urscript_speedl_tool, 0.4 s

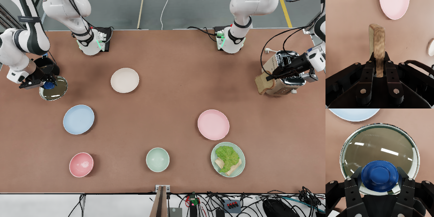R -684 869 460, -1 100 -1, -95 -2 -31, 64. L 554 763 436, -53 84 -6, -84 -54 -5, 15. Camera 1042, -1 94 34, 100 1 0

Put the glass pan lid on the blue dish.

speedl(in_tool([0.102, -0.041, 0.023, 0.01, 0.00, -0.07]), a=5) # right
rq_move(185) # right
speedl(in_tool([0.049, 0.047, 0.090, -0.10, 0.03, -0.06]), a=5) # left
rq_move(213) # left
